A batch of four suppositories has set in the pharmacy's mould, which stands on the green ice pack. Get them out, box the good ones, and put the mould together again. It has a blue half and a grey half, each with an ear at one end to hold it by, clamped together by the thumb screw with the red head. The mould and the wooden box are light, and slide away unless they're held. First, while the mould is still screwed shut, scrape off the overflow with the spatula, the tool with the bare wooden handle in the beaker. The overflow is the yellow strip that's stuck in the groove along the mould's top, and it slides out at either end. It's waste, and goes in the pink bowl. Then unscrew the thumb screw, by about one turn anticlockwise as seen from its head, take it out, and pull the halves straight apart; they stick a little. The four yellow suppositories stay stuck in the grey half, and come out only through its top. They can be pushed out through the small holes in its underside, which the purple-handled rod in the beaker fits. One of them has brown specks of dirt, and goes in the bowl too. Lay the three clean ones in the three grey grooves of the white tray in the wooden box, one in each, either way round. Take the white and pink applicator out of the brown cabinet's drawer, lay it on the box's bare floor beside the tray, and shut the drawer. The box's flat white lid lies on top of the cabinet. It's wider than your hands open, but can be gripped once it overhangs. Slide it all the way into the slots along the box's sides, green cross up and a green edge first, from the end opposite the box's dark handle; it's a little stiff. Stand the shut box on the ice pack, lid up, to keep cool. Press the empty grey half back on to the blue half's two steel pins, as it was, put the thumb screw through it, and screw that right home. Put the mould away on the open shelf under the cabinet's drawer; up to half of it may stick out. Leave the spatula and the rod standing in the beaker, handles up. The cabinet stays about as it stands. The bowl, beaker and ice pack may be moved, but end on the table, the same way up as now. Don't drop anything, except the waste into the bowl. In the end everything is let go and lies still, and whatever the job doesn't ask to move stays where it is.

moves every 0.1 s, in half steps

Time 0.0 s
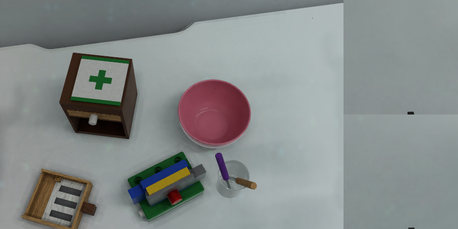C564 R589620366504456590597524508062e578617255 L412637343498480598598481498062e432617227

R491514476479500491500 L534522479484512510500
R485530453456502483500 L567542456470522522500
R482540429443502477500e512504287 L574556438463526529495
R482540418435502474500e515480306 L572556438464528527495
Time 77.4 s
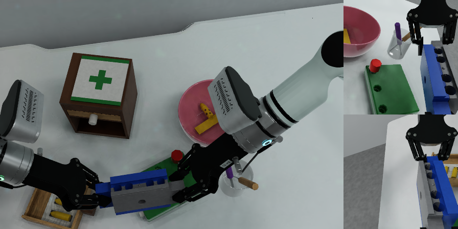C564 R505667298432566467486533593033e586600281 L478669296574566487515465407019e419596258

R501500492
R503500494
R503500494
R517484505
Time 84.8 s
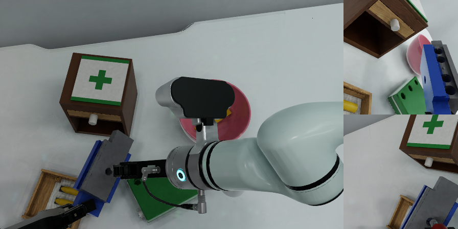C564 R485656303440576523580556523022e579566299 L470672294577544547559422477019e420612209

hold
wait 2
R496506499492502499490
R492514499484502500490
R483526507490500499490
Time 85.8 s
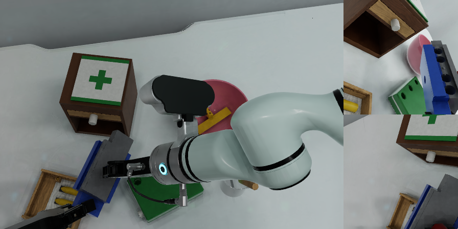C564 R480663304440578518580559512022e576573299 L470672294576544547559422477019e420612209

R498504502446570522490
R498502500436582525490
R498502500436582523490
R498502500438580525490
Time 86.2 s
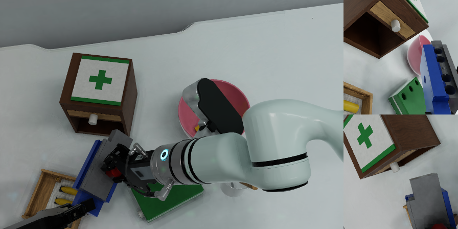C564 R479663305437576519555560443022e582587292 L470672294576544547559423477019e420612209

R500502498438580525490
R500500498438582525490e511562451
R500500500438580523490e503558452
R498502500438578523490
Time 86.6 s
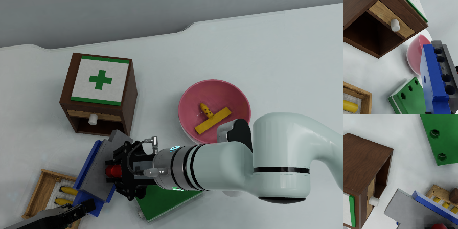C564 R479663305436574522506534406022e585598283 L470672294577544547559422477019e420612209

R498502500436580525490
R498502500438580525490
R498502500438580525490
R500500500438580525490e473538451
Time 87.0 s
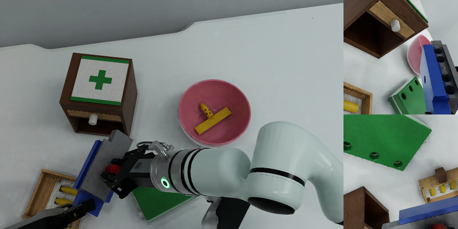C564 R479664305438574526442479421022e580612268 L470672294576544547559423477019e420612209

R500500500438580525490e473526464
R498500500440578523490
R498500500438580523490
R498502500438580525490e464516472
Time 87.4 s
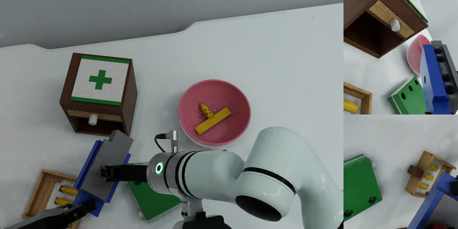C564 R479664305441576528420442485022e572618258 L470672294577544547559422477019e420612209

R498502500438580525490e472508486
R498502502440576521490
R498502500440578523490
R498502500438580525490e487498504
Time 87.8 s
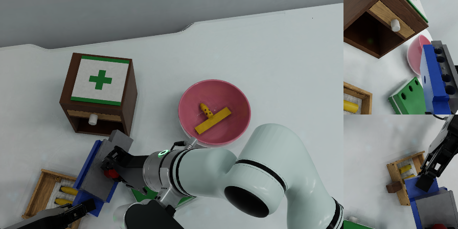C564 R479664306444578527445440558022e566619255 L470672294576544547559423477019e420612209

R500502500440578523490e499494520
R500502500440576521490
R500502500440576523490
R498502500440578523490e500496514
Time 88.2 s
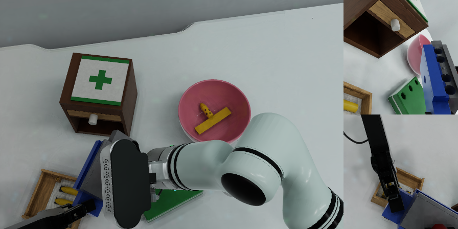C564 R479665305444580523502473596022e564619257 L470672294576544547559422477019e420612209

R498502500440578523490e504494517
R500502500440576521490
R498502500440576523490
R498502498440578523490e503498505
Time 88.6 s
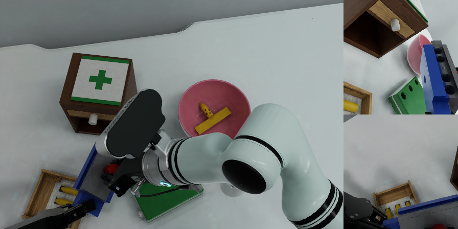C564 R478665305443580520558521579022e564619258 L470672294576544547559422477019e420612209

R498502498440578523490e510498503
R498500500440576523490
R498500500440578525490
R496500499438580525490e509502495
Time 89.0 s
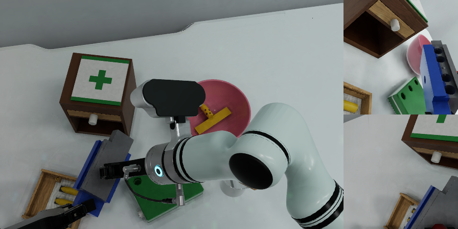C564 R478665305441578518580555526022e564619257 L470672294577544547559422477019e420612209

R498500500438578523490e512500498
R498500500440576523490
R498500500440578523490
R498500500466544513514e509502495
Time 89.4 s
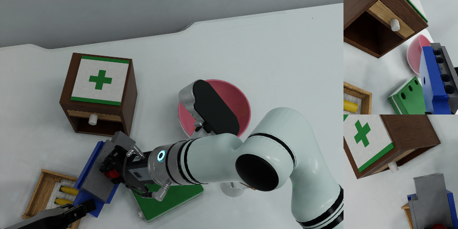C564 R478665305438576518560561449022e565619255 L470672294577544547559422477019e420612209

R498498500495508503512e510500503
R498496500502498502510
hold
hold
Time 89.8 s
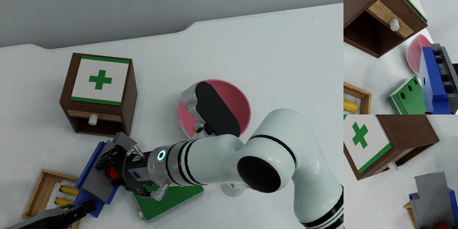C564 R478665305437575518559562448032e567619255 L470672294577544547559422477019e420612209

hold
hold
R517482496
R532462491
R523472495
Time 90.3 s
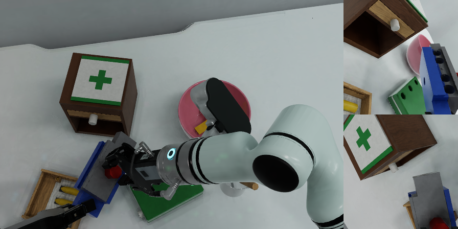C564 R481661304437575519559562448032e569619256 L470672294577544547559422477019e420612208

R508492499e518494513
Re523492520 L464494499526494518490
L428488497551488536490
R496506489514482490500 L412490495556482545490
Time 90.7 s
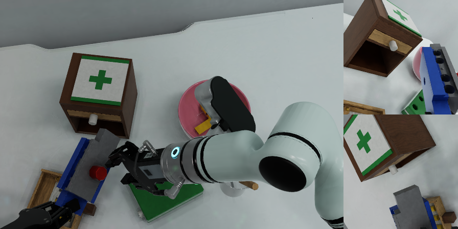C564 R482661304438576519560562450032e572618259 L461670294567543561572443462019e425611200

R491514482527464484500e525476550 L418490494551482548490
R475532476538442477500e523464574 L436492496547482550490
R472554482547430471500 L450498498543480551490
R467560479547426471500 L477508505531466533490
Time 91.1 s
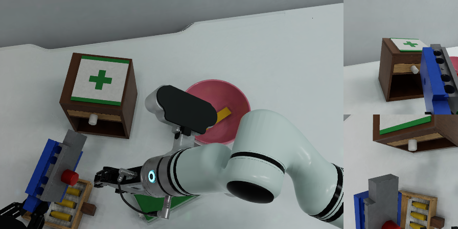C564 R477668299443581516582557499032e573612270 L449668294542539582591488459019e441611188

R468558481547426473500 L493516509522452515490e627498477
R475554488546424475500e471452568 L510520512519448507490e604486479
R479552489546422477500e469448568 L519524509519448507490
R488550498548420479500 L514518502508468499490
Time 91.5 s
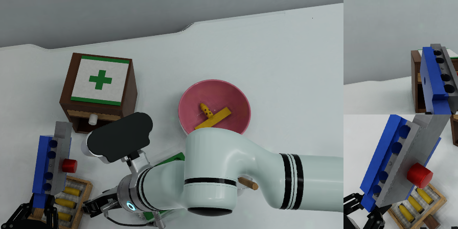C564 R471678296449585514576537554032e567605281 L451671297513527595599503486019e458610185

R492546499545420483500 L505514497499486494490
R498544502545422483500 L498504498
R498544502545422483500 Le479498493
R499526504526456490500 Le479498493
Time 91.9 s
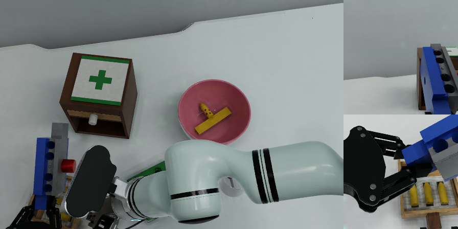C564 R469687295452587513529502596032e560598287 L451672297507528596600500493019e458610184

R501508504507490497500
R504502503
R504502503
R504502503
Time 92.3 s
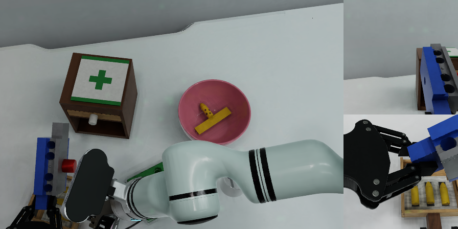C564 R469688295452587513527500596032e559597288 L451672297507528596600500492019e457610184

R503502505
R503502505
R503500505
hold
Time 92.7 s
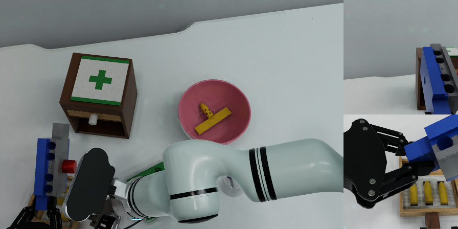C564 R470688296452587514527500596032e559597288 L451672297507528596600500492019e457610184

hold
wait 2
R486524502
R473548506
R471554504
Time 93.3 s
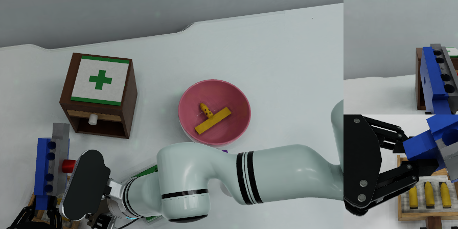C564 R467694297452587514527500596032e555599286 L451672297508528596600500492019e456610184

R473546502
R484526500500500500468 Le482500497
R494508497500500500468 Le482500497
R498500498500500500481
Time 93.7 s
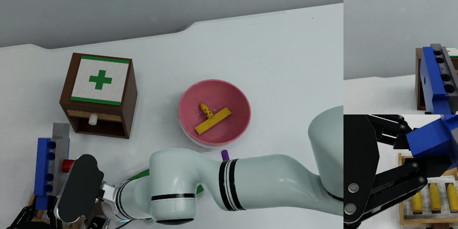C564 R464698297452587514527500596018e551600284 L451672297508528596600500492019e455610183

R500500500500500500483
R498500498500500500483
R498500498500500500483
R506478499
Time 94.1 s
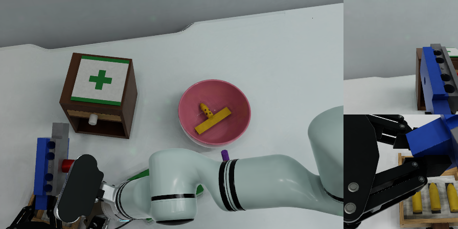C564 R464697297452587514527500596018e552600284 L451672297507528596600500492019e455610183

R512456498
R550452504502498502490
R586462505502496502490
R614474507500496498490 Le480500497
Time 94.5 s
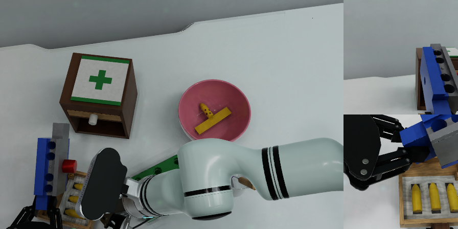C564 R476689297451586513525500597018e566596288 L451672297507528596600500492019e454609183

R613472505500496498490 Le476498496
R611470503500496500490 L510522498480502499490
R611472501500496500490 L521544495461506502490
R611472501500496500490 L529552494453508505490
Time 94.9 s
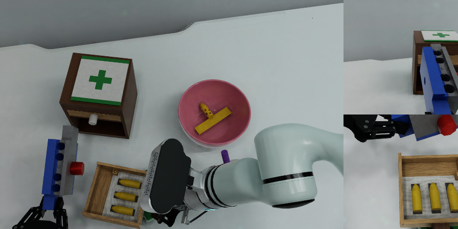C564 R498683297451586511521500598018e586589289 L453678297508544589600498491019e448609182

R609472500500494500490e601450475 L529556496450510507490
R566482502e564476477 L533562525465510505490
R522494503 L531570549477510505490
R496494499 L527548534488506500490
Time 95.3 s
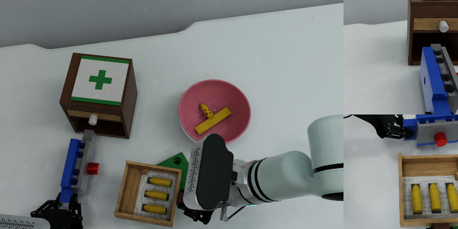C564 R509680297451587510519500598018e597584286 L457690303509563577599500488019e437613192

L519514511496506499490
L511508494
L509508491
L509508491
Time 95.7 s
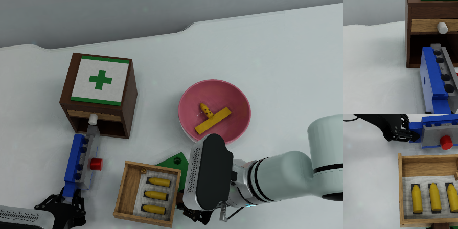C564 R509680297451586510519500598018e597584286 L457690304510563577599500487019e436614194

L509508491
L507506493
L505504497
L502502498
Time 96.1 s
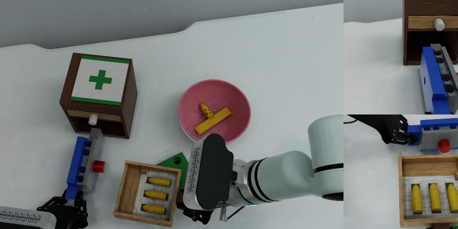C564 R509680297451586510519500598018e597584286 L458691303511564576599499486019e436614194

hold
hold
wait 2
L506498529
L509498560
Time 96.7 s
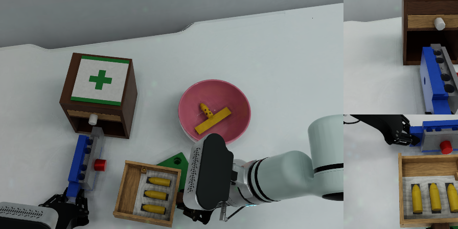C564 R509680297451586510519500598018e597584286 L459692306511564576599500486019e435615198

L513494585
L515496591
L516496593
L516496593
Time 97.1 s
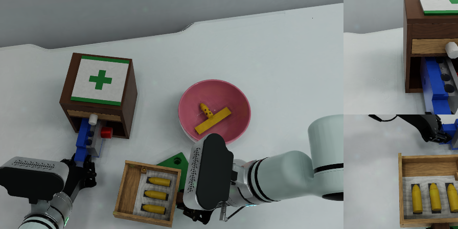C564 R509680297451586510519500598018e597584286 L461692324511564576599500486019e435618213

L511502558e496502566
L509508524e495498532
L499510504499502504515
L498502502500500502515
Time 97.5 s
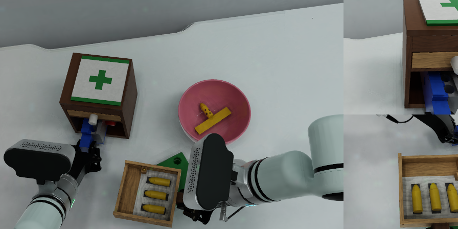C564 R509680297451586510519500598018e597584286 L463692329511564576599499486025e434618220

L498500500500498500513
L496504497
L496506497
L494506497
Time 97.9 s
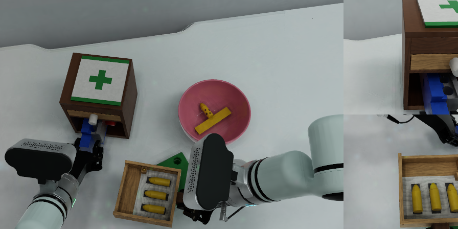C564 R509680297451586510519500598018e597584286 L463692329511564576599499486032e435618220

L496504497
L495486479
L494470461
L501448470492500501500
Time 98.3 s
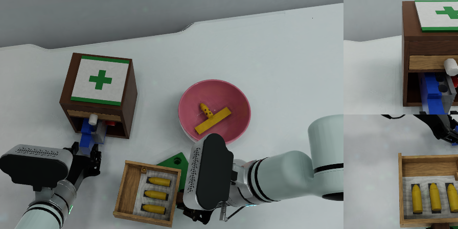C564 R509680297451586510519500598018e597584286 L462688325510565576599499487032e432617218

L506432487483500504500e440480533
L527406522479504505496e447474599
L534400542473504506500
L527432536485504504500
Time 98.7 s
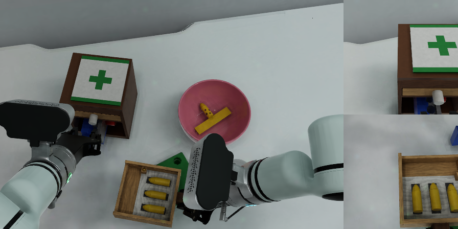C564 R509680297451586510519500598018e597584286 L465674327508576565599499488030e424613232

L516472517
L498504498
hold
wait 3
L502516512
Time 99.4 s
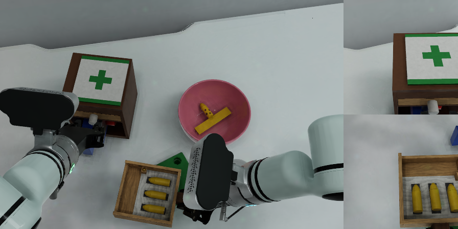C564 R509680297451586510519500598018e597584286 L467671330509577564599500486029e425612237

L504532525
L506532525
L506526525
L504514517500500498471e498492516
